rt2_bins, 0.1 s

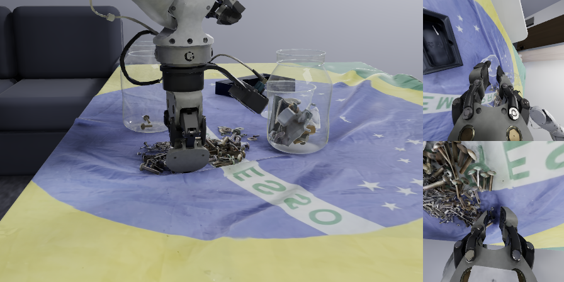R 386 -68 14, 0 0 -100, 20 -98 0, 24. L 518 398 202, 85 -27 -45, 22 -60 77, 11. Camera 371 -774 266, 7 95 -29, 100 -7 0

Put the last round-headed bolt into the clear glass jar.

0 128 128 128 128 128 128 209 128 128 128 128 128 128 231
